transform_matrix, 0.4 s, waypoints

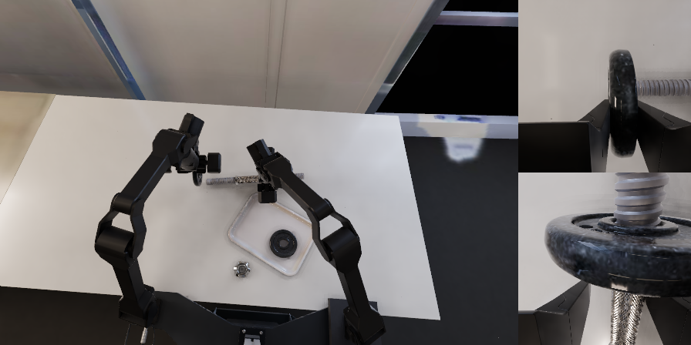R 454 -9 44, 35 12 -93, -92 -12 -37, 41. L 426 218 124, 19 2 -98, 7 -100 -1, 13. Camera 58 -8 914, 43 2 -90, 7 -100 1
right matrix: 0.150 -0.924 0.352 0.454 -0.986 -0.115 0.118 -0.009 -0.068 -0.365 -0.928 0.044; gripper: 0.041
left matrix: 0.978 0.074 0.193 0.426 0.071 -0.997 0.021 0.218 0.194 -0.007 -0.981 0.124; gripper: 0.013

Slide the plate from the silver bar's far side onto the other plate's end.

right matrix: 0.149 -0.932 0.331 0.452 -0.988 -0.122 0.099 -0.011 -0.052 -0.342 -0.938 0.034; gripper: 0.043
left matrix: 0.978 0.071 0.196 0.426 0.066 -0.997 0.031 0.219 0.198 -0.018 -0.980 0.123; gripper: 0.000
